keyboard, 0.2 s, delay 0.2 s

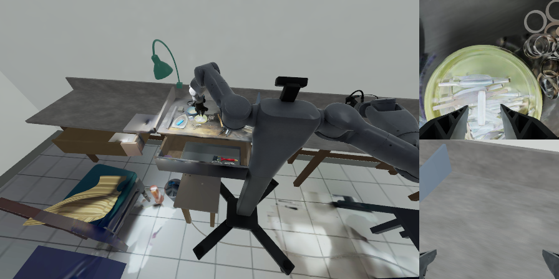R 753 549 790, -20 57 80, 97 2 23, 82. L -75 768 1021, 5 99 10, 86 0 -51, 25. Camera 810, 0 72 70, 100 0 0

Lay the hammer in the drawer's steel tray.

L> d54 r1 w13 i2 q13 l1 x6
